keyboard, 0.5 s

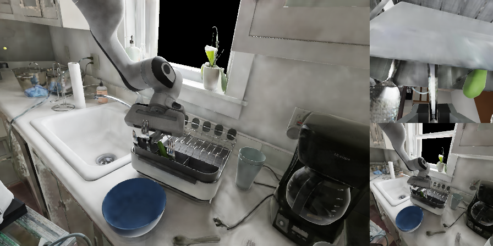R -83 302 493, -20 58 -79, 97 1 -24, 9. Camera 483, 5 42 90, 99 -11 0

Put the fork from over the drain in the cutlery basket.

> z11
